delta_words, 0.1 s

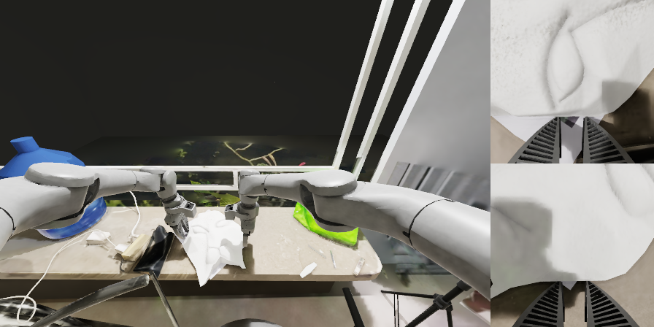R 2 709 499, -4 100 1, 13 0 99, 29. L -295 708 537, 6 100 3, -18 4 -98, 30. Base. Camera 731, 0 50 86, 100 0 0

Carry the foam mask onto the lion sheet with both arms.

R right 1 down 2 near 6 ccw 1 tipleft 1 open 1 L left 3 up 1 away 2 tipright 1 open 1 B500500500
